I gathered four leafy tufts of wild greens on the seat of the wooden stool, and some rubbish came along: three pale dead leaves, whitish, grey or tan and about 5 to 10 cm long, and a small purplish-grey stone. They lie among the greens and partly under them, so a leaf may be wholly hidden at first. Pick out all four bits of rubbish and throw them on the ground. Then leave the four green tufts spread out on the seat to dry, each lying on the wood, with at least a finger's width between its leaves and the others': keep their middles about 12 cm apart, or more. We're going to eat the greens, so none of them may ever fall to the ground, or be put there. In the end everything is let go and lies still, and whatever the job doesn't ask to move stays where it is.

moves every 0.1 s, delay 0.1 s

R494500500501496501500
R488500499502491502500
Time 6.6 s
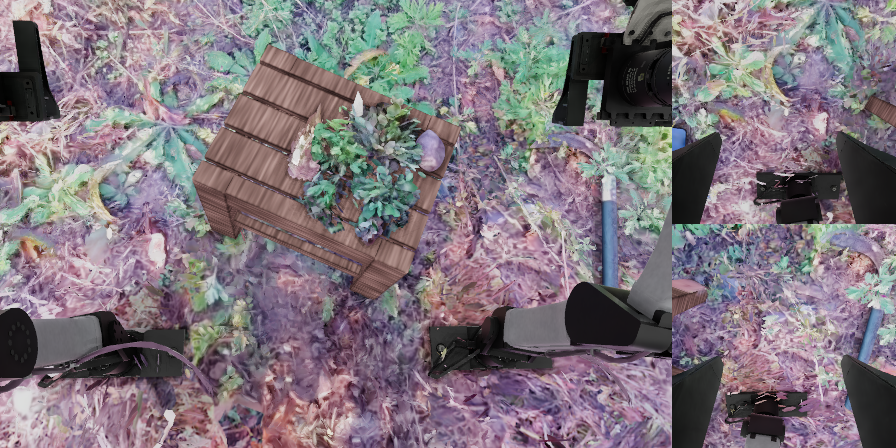C574 R588641327501587549600498501087 L410640323501587550600498502087

R474499498504480505500
R461496497508471508500
R450493495511463510500
R446491494512459511500
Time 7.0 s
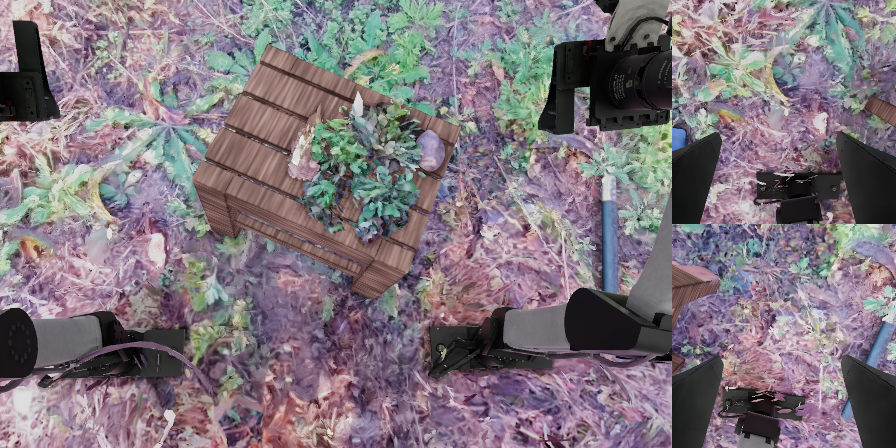C574 R581643327489587549598502519087 L410640323501587550600498502087

R443492494512457512500
R443493495512457512500
R443493494512457513500
R443491493512457513500
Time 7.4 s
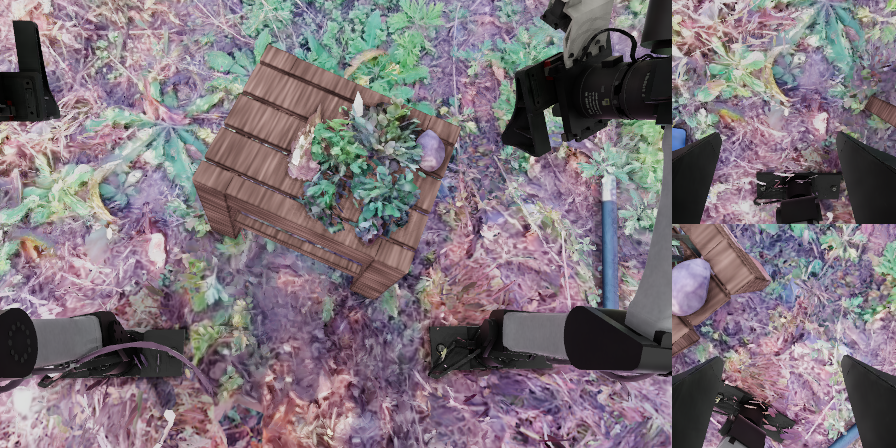C574 R566643325460580545582510556087 L410640323501587550600498502087

R443490492513456513500
R443492492512456513500
R449495494509461513500
R456495495508466512500
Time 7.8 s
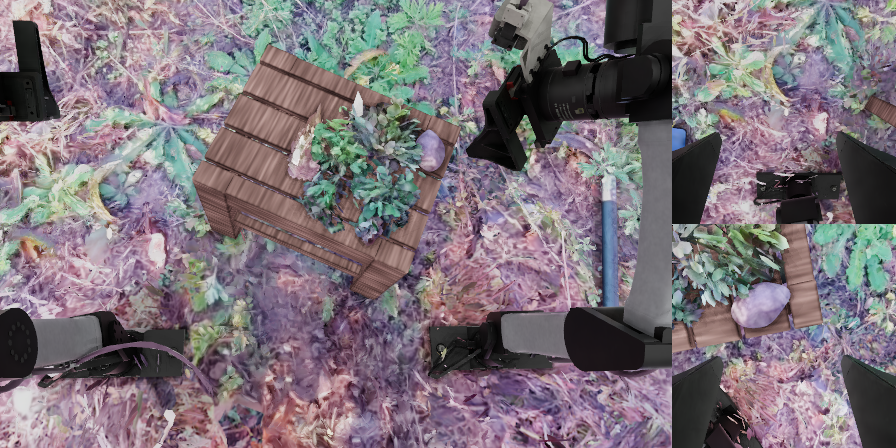C574 R550641322436571529550511586087 L410640323501587550600498502087

R469492497508476510500
R479489498508484508500
R487488498506490506500
R490489498504494505500
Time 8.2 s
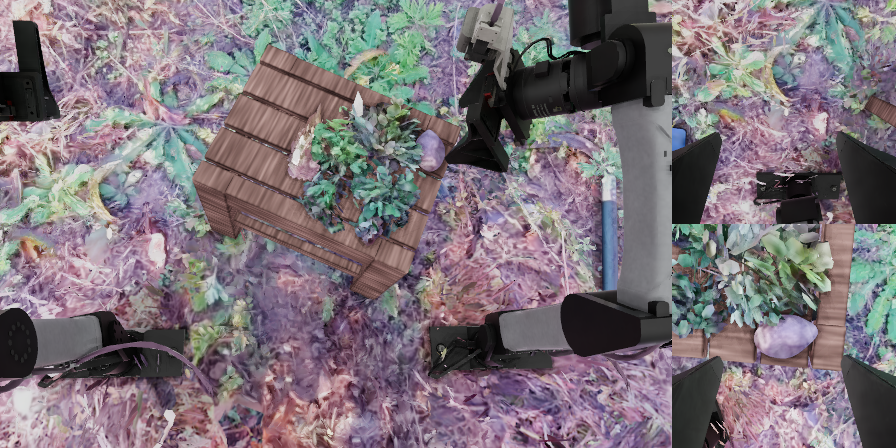C574 R542642321426565516529510595087 L410640323501587550600498502087

R491491500503496504500
R492491500503497504500
R493492500503497503500
R495493500502498503500
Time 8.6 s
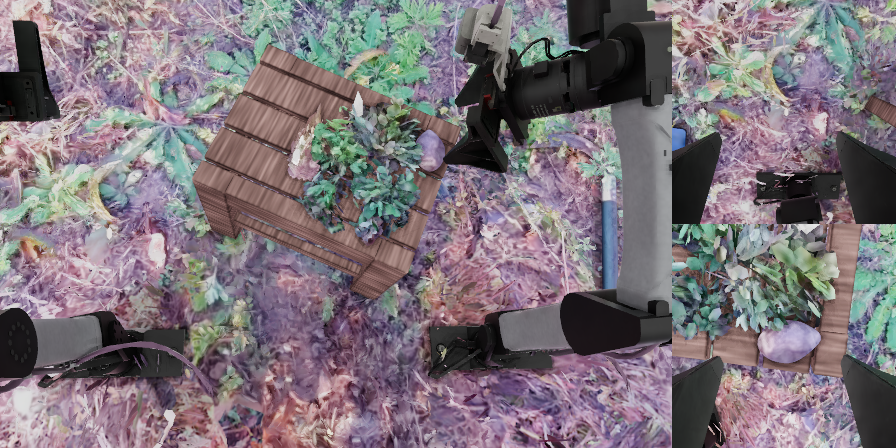C574 R541641320424564514526509596087 L410640323501587550600498502087

R496495500
R498498500
hold
hold
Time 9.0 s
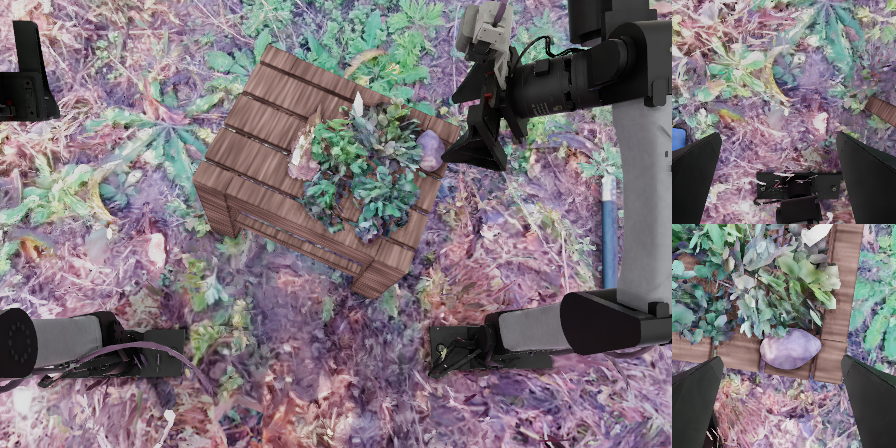C574 R540640320423562514524508597087 L410640323501587550600498502087

hold
R500508500498501493500
R501515500496503487500
R502529501493505476500
R506539504491509468500
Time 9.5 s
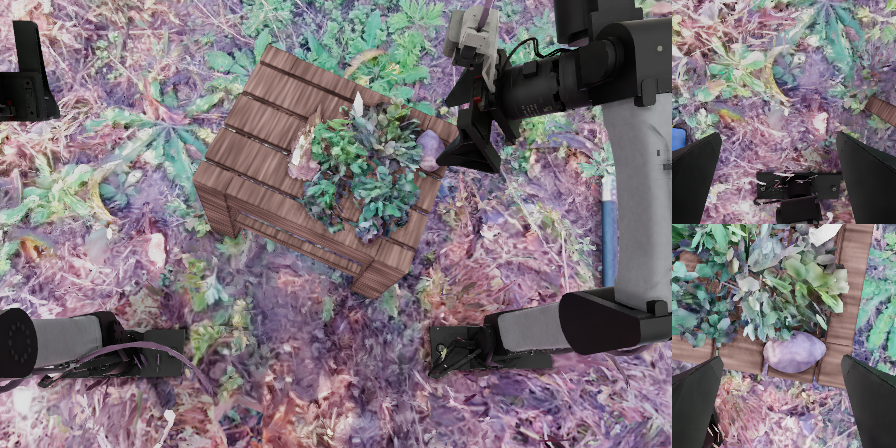C574 R538642319426566511522509597087 L410640323501587550600498502087

R507543506492509469500
R510543508494510473500
R512536505496509481500
R511531502496507487500
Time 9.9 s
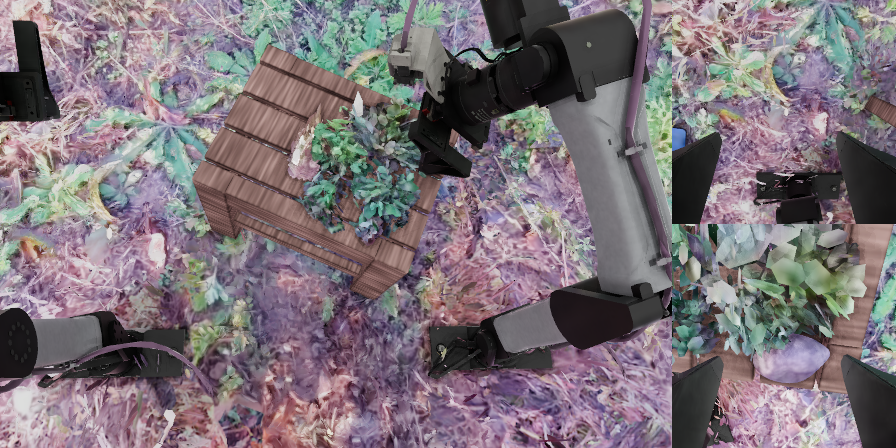C574 R536653320445583509526507596087 L410640323501587550600498502087

R509524501497506491500
R506520500498504494500
R506515498499504495500
R507511497498503496500
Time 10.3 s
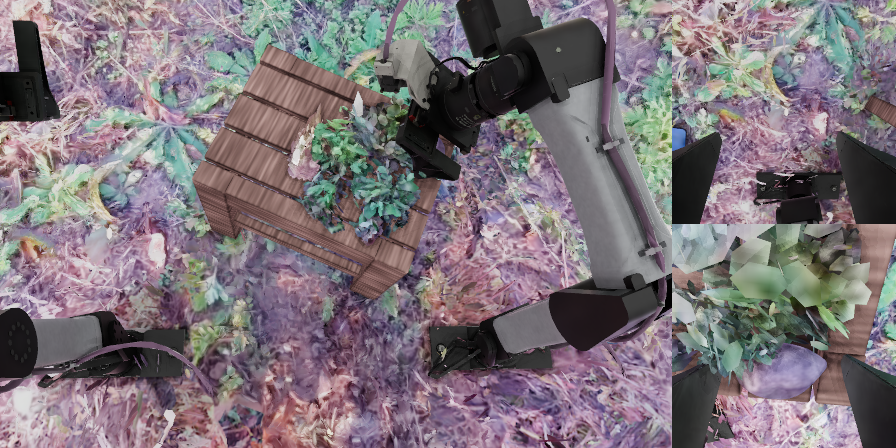C574 R536659322451586510530506595087 L410640323501587550600498502087

R507511497497503496460
R507511497497503496460
R507510496497503496460
R506510496497503496460
